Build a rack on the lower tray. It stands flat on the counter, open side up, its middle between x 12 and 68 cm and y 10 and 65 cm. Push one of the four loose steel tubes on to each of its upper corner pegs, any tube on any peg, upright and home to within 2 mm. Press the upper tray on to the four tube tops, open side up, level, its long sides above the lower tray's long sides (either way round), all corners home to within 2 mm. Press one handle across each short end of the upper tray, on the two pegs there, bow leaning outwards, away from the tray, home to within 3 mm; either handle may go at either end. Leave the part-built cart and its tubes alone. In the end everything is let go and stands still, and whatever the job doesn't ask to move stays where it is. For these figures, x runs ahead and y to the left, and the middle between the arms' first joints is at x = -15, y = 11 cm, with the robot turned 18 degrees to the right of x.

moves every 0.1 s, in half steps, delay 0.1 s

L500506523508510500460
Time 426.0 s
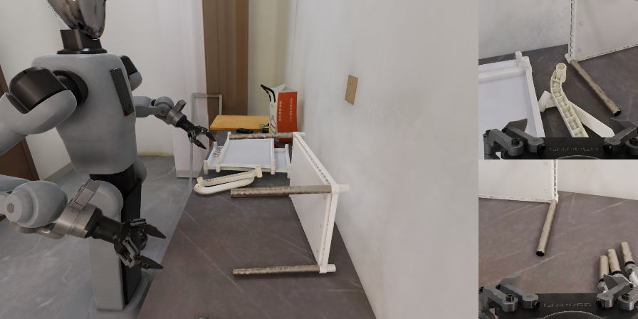C525 R457624380579559515519500402103e312582396 L469619549578556472466502406102e320573563

L500512546518520503460
L500522583531530508460
L500522598536538512470e553428616
L506520607539538515482e566422616
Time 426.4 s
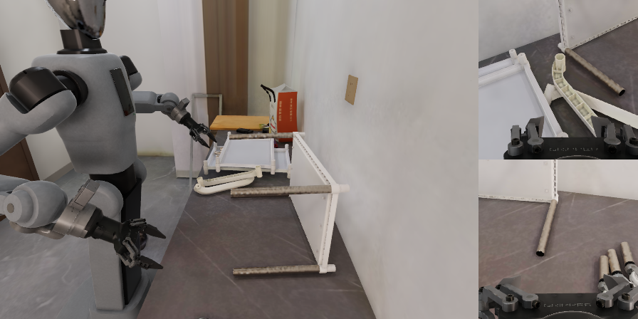C525 R457624380579559515519500402103e312582396 L469621558571562467448514416056e326567576

L506520605541536517491
L510516600541536517500
L513514597540534519500
L515514595540534521500
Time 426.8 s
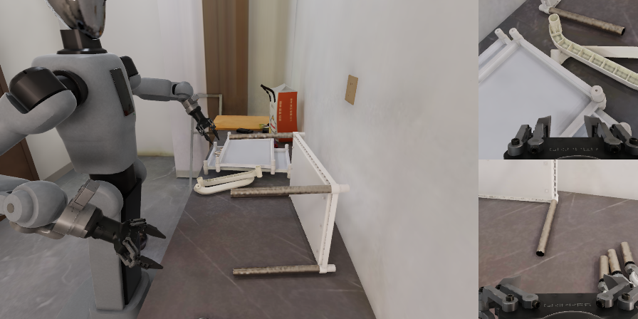C525 R457624380579559515519500402103e312582396 L471624578553580471425528440043e342553596

L518514592539536523500
L521516591537536523500
L522516587537534523500
L518522580536534527500
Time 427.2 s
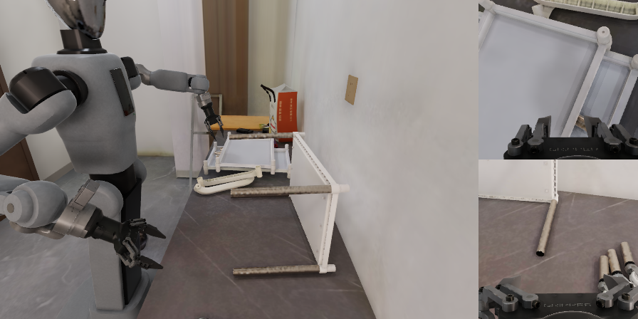C525 R457624380579559515519500402103e312582396 L474627596532593484408527472043e362542608

L518524571533534530500
L515532558531534531500
L510538548530532533500
L501550527520520524500
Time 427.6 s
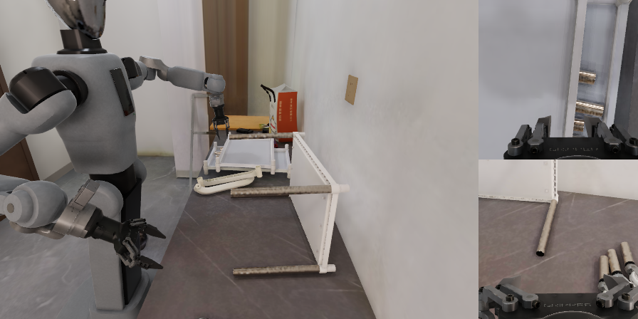C525 R457624380579559515519500402103e312582396 L478633609509600503400509503043e383536612

L498556514509508513500
L491546510504502507500
L495532505
L498516501
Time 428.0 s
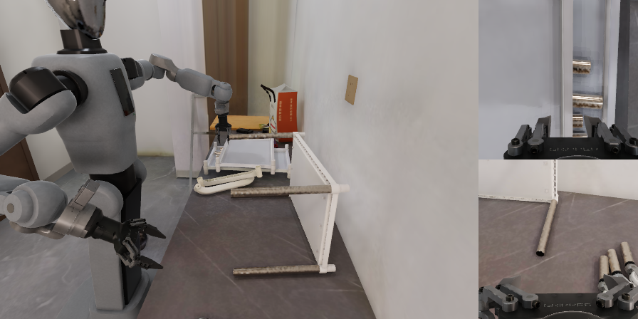C525 R457624380579559515519500402103e312582396 L478642611501600509401500510043e394534612

L498506501
hold
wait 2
L498512499
L498522499
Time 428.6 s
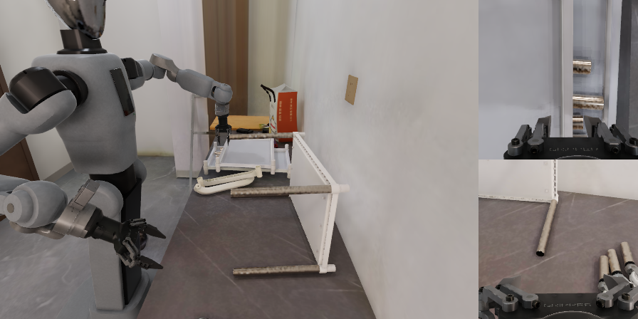C525 R457624380579559515519500402103e312582396 L478643611501600509400500510043e395534612

L496518501
L498514501
L499514502
L498514501
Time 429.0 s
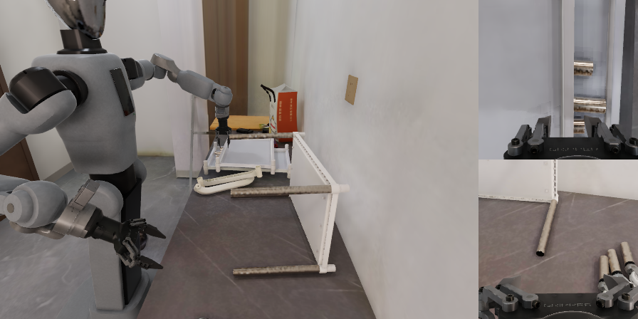C525 R457624380579559515519500402103e312582396 L478647611501600509400500510043e396534612

L498512501
L500512500
L500512500
L498510501
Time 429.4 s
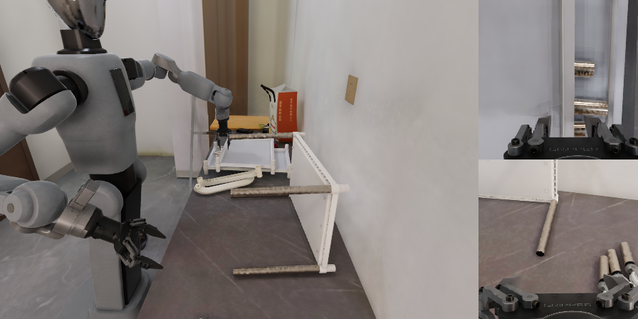C525 R457624380579559515519500402103e312582396 L478649611501600509400500510043e397534612

L498506501500500500460
L498502501500500500460
L498502501500500500470
L498502499500500500488
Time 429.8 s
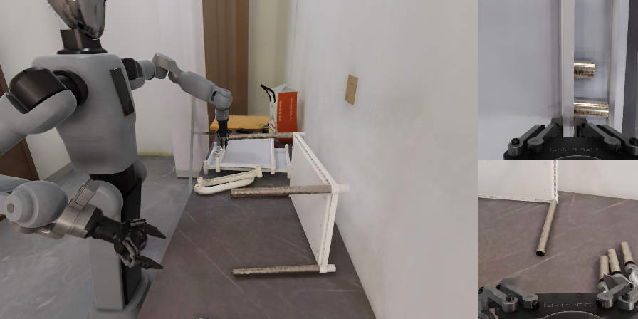C525 R457624380579559515519500402103e312582396 L478650611501600509400500510014e398534612

L498502499500500500488
L499502502500500500488
L499502502
L498502499
L498502499
L498502501
R521508498488494497460 L498484501
R541516495479488492460 L500468500
R558520501470482490469 L506442500
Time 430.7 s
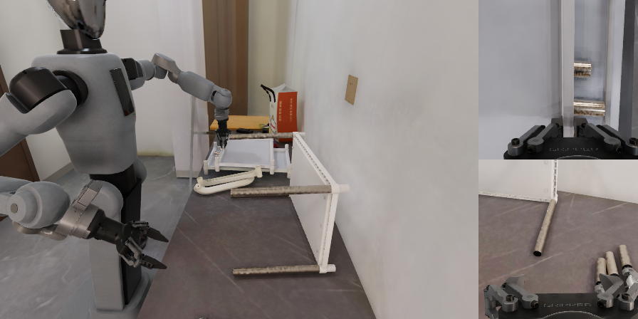C525 R459625379580558514522494403083e313583393 L476649612499600509400499510014e396534612

R566524502464480488489e537506427 L513424497
R563516513462478487500e536502431 L520416487491510481490
R554514515460480489500 L527414476484520469490
R547504523461482485500 L533412457481526464490
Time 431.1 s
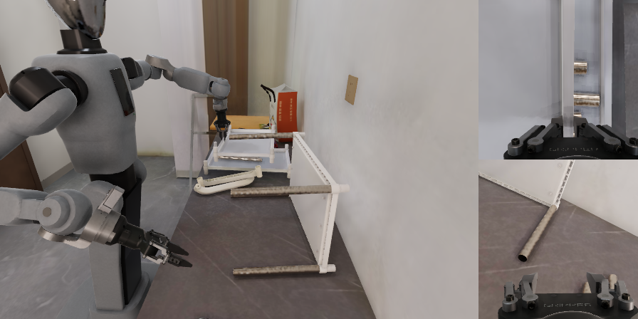C525 R472629379583555509533465412063e319585381 L477635610507600505401506514014e387535612

R541498526461482483500 L542412437478530461490
R529494529461484483500 L545412421479532463490
R523490529462484481500 L540414424486530469490
R513482535464482480500 L538418413490532475490
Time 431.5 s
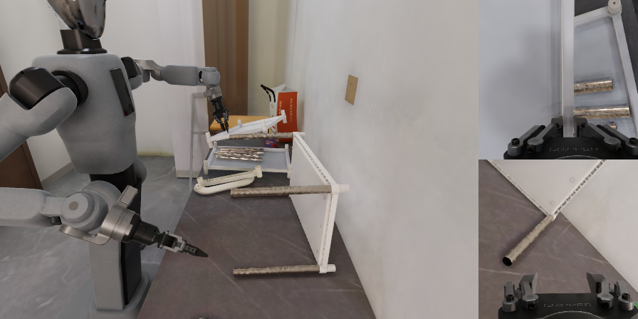C525 R480627382589545504535436432063e323584375 L484618598529595487411532531014e373540611

R505482535464482480500 L538424409494532478490
R497478534466482480500 L535432402499534481490
R492474535467480478500 L534436399503536482490
R485466531467480476500 L531442394507538483490
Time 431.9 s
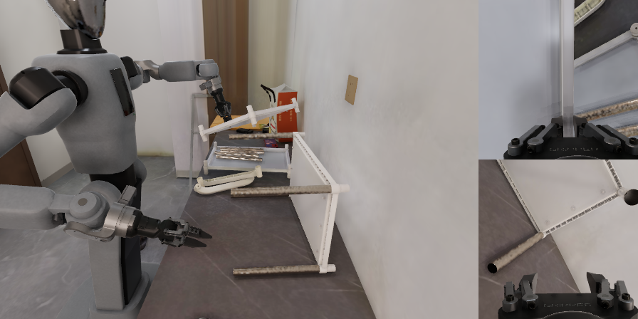C525 R481621389595531505530415457063e322581373 L490605580537590476425544550014e373541611

R479464530469478477500 L529446394511538484490
R476458529469476477500 L526446391512538485490
R475452524469474477500 L526446391514538485490
R475448524473472478500 L521450394514538485490
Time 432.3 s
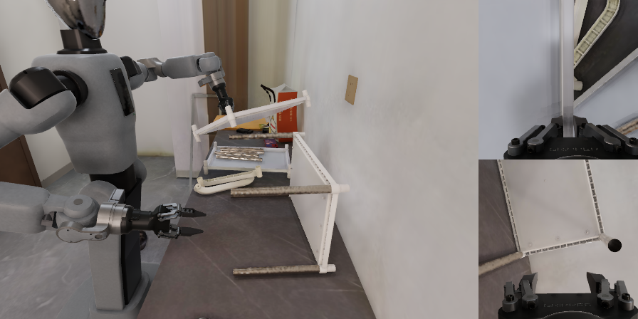C525 R478611395598515516517403483063e319573369 L495596559538588473445545571014e383539612

R475444522473472476500 L519450393514538485490
R478440519475470477500 L519450393516536486490
R481440517477468479500 L517450393519536484490
R485436517477466477500 L515452394519536484490
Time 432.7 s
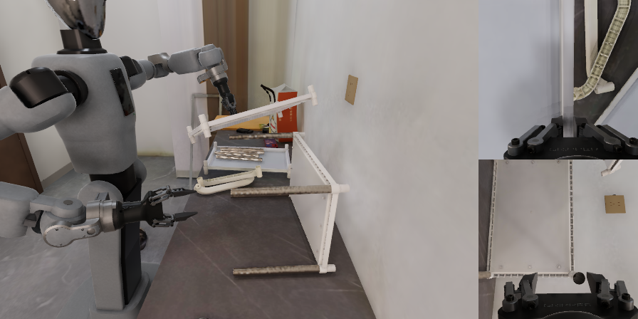C525 R473598401593502536501400503063e319564363 L499587538539588474470539587014e399533612

R489434518479464478500 L515452394517536484490
R496434515481462480500 L513452394519536484490
R502432517481462480500 L511454393519536484490
R506434514483462481500 L511458393521536483490
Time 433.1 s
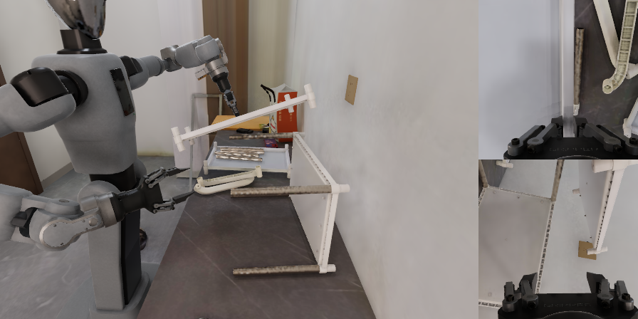C525 R470584406579495561483403515063e325559354 L501579516541588476498528596014e418524607

R510434515486462482500 L510460395521534483490
R511442511488468484500e576458436 L508464405521530485490
R512450510489472489500e574448442 L508466419518524486490e563430438
R508466508491478493500 L510472442513516489490e539436450
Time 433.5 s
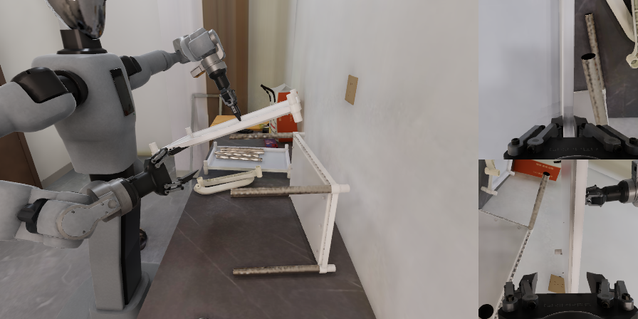C525 R472571410560493579467407517063e338554343 L502573496544588479523511597014e436514596

R507472504493482494500 L509478459509512490490
R504486501497490497500e528478483 L507488481504506495490
R505494497e513482491 L504492493
L504492499
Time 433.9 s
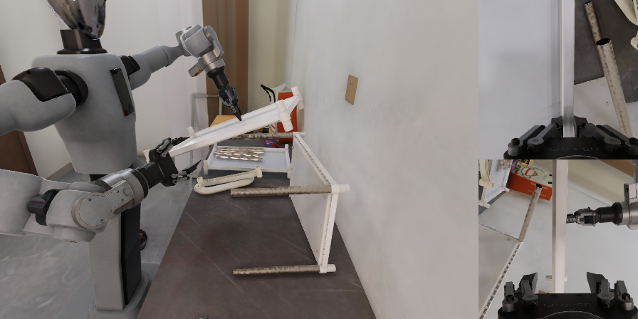C525 R473566411551494586462409516063e346548337 L503570489546587481530504595014e441506589

L503492497
L503492497
L502494499
L502494499
L502494499
L502494499
L502494499
L502496499
hold
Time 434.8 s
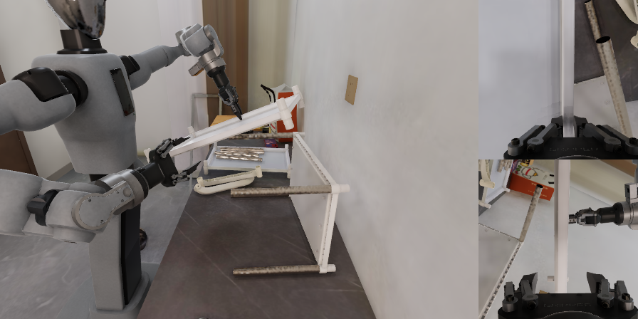C525 R473566411551494586462409516063e347547337 L503570489546587481530505595014e441506589

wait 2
R508500517
R518502534
R524502556
R529502568502500501500
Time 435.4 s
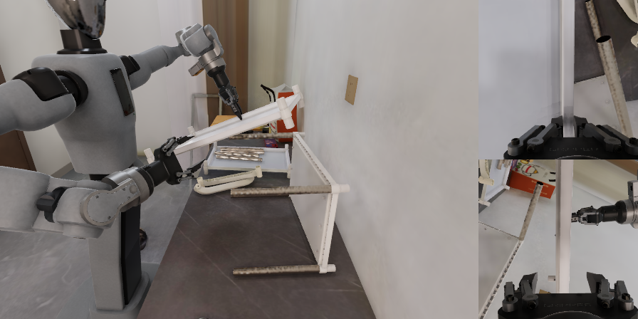C525 R476566414552494585462409517063e350546335 L503570488546586481530505595014e441506589

R529500568
R524500563
R518500547
R513502537
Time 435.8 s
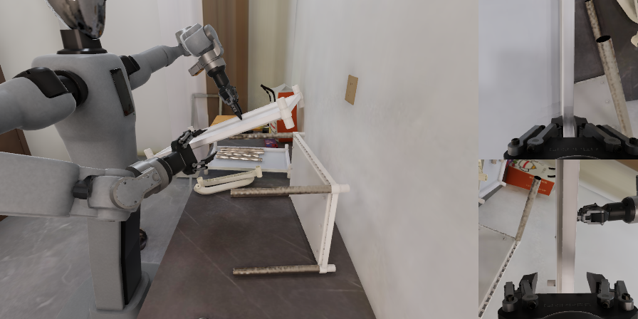C525 R483566426553492584462409516063e363540330 L503570488547586481530505595014e441506589

R508502525
R503502518
R500502508499498502460
R499502504499498502460
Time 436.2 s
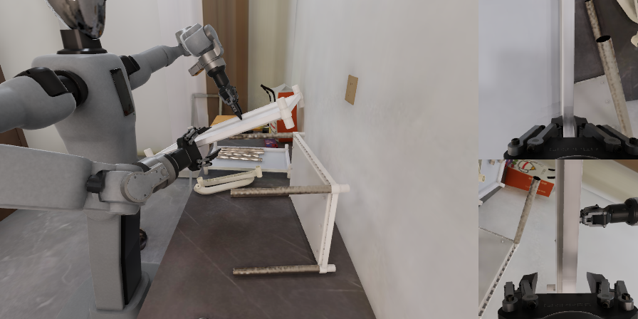C525 R484566430552493585462409516058e369537329 L503570488547586481530505595014e441506589

R499500502500500500460
R499500502498500499467
R499502502498500499479
R499502502500500500480
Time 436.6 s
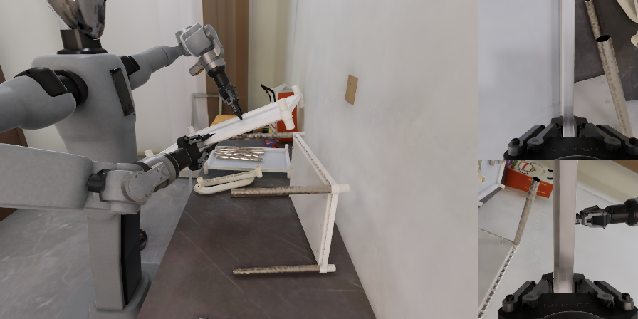C525 R484566430552493585462409516021e369537329 L503569488547586481530505595014e441506589

R498502501500500500480
R498502501500500500480
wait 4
L498502499500500500528
L498500499500500500528
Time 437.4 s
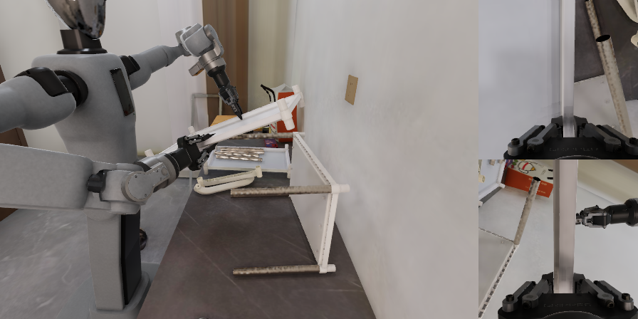C525 R484566430552493585462409516021e369537329 L503569488547586481530505595016e441506589

L498502499502500501522
R500492500 L498504501502500501506
R500492500 L499504504
R500494500 L501504504
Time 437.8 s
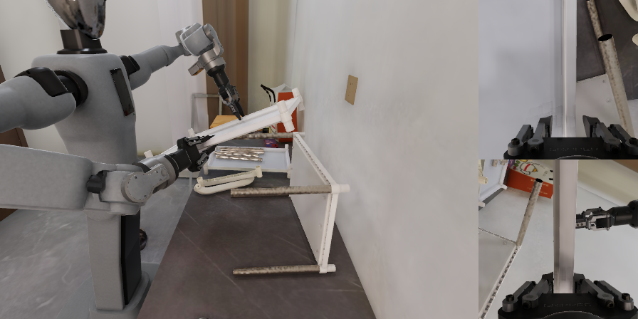C525 R484567430552494585463409516021e369537329 L503569488547586480530505595040e441505589

R500494500 L501506504
R500494500 L494490507
R502494501 L487474509
R502494501 L479450515496494505500
R502494501 L474440520490488512500e459460514
R500496500 L492462529482474520500e459466514
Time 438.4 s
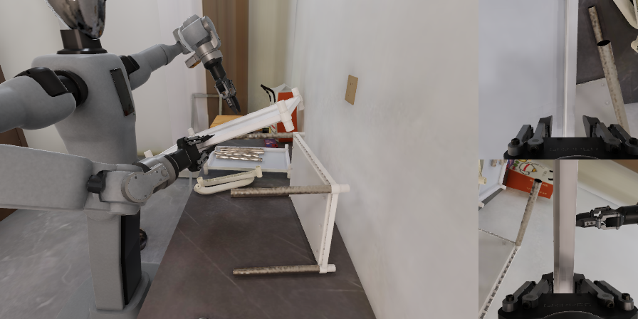C525 R484567431552494585463409516021e369537329 L499562489544587479528509596040e438503590

R500496500 L504496536477462529500
R500496500 L512528547481454532500
R502496501 L515538552485454531500
R502496501 L509552557489454532500e488498507
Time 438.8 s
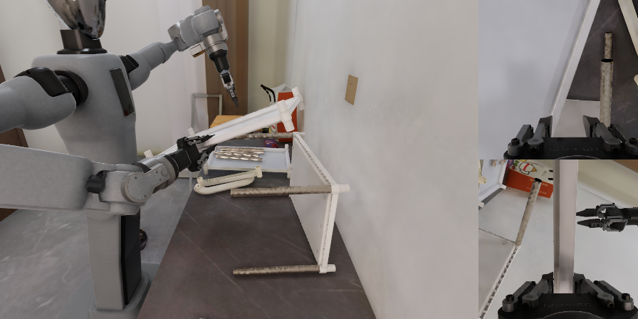C525 R484567430552493585463409516021e369537329 L499560496532591476498526596040e432501593

R500496500 L511556559490450530500e484494506
R500496500 L510558561490450528500
R500496500 L507562564491448526500
L504568569491448525500
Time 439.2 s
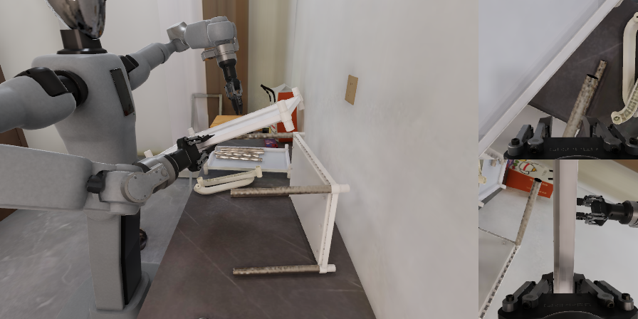C525 R484566430552493585463409516021e369537329 L501571507521595477459531586040e430502596

L501570571490448522500
L498572574488446520500e463524527
L494572575488446520500e459524528
L492572581487446517500
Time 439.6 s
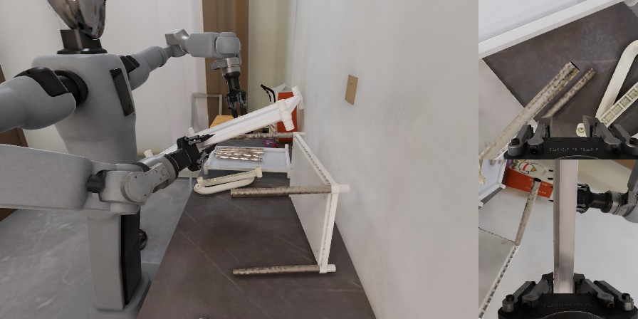C525 R484566430552493585462409516021e369537329 L502583521517595475425529560040e424509601

L492572581486446513500
L487574584486446513500
L483574583487448511500
L485574583485448510500
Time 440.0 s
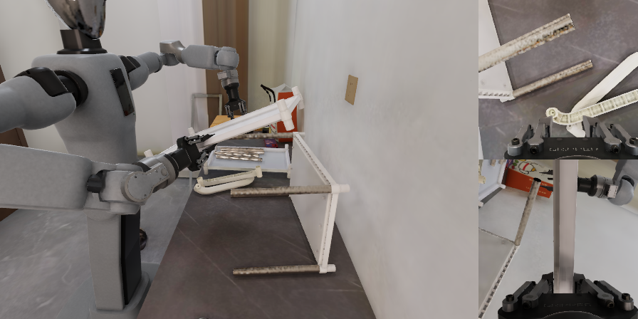C525 R484566430552493585462409516021e369537329 L501596537520594472406527522040e412520608

L486574581483448510500
L490572582483446508500
L490572580485446508500
L489570578483446508500
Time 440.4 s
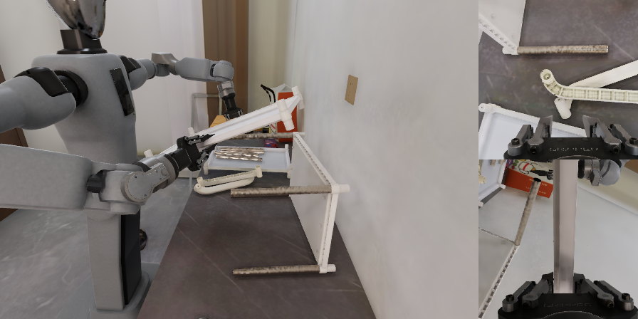C525 R484566430552493585462409516021e369537329 L501610554528591470405523480040e397533612

L488566580483446508500
L484564581484446506500
L483560578483446502500
L475560574482446499500
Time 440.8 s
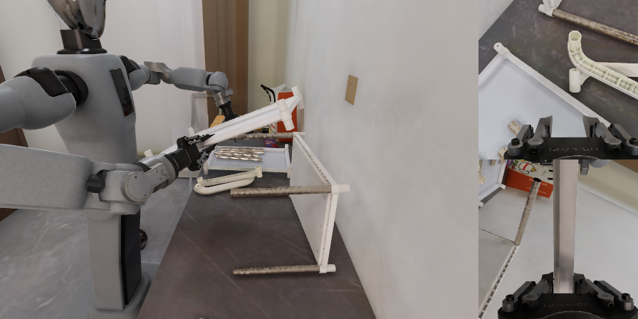C525 R484566430552493585462409516021e369537329 L500621571538588472420516442040e385544612

L475556570484446500500
L477554560484446498500
L479552554483448495500e438516483
L480558544483448493500
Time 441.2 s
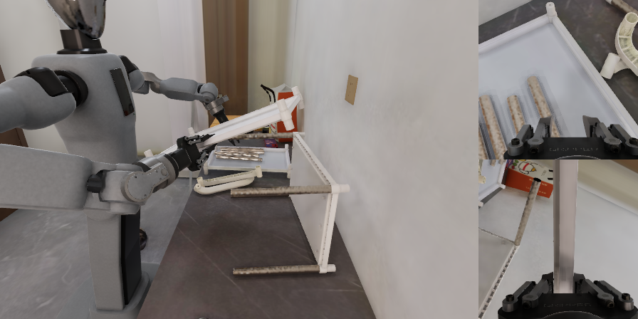C525 R484566430552493585462409516021e369537329 L497631586551583479451508413040e370555608

L490560535483448493500
L498560508487464496500e487524488
L510554501492480498500
L509544496498492499500
